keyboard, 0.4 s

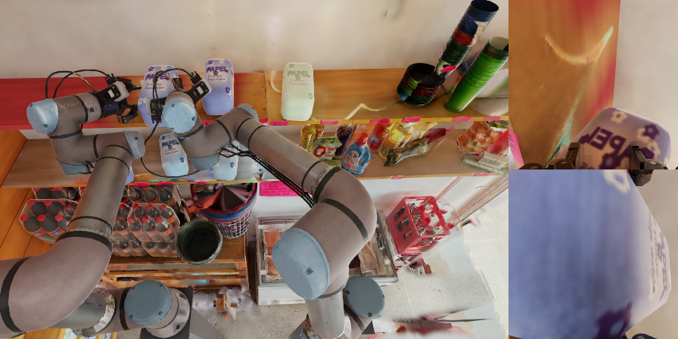R -250 628 730, -23 51 83, -1 -85 52, 0. L -379 625 727, 45 46 77, -1 -86 51, 48. Camera 1096, -1 82 57, 100 1 0

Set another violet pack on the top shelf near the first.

R> d1 f7 w22 L> d2 f6 w21 x1
